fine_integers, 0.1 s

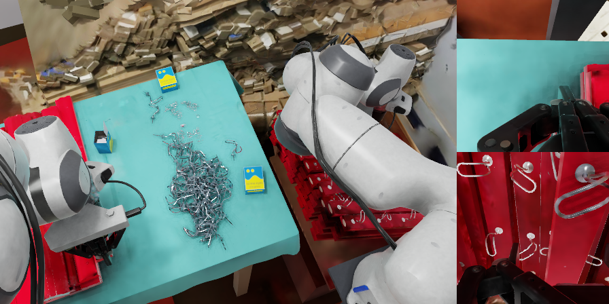R 443 -548 -254, -14 18 -97, 99 5 -14, 88. L 252 223 42, -46 -2 -89, -1 100 -2, 0. Camera -55 69 987, 43 -16 -89, -35 -94 0
44264,-54765,-25362,-20258,-20952,-397,8760,25164,22303,4158,145,-26584,254,0

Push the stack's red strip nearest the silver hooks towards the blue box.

44357,-54952,-21678,-20193,-21052,-272,8760,26618,23040,3953,-163,-26508,42,0
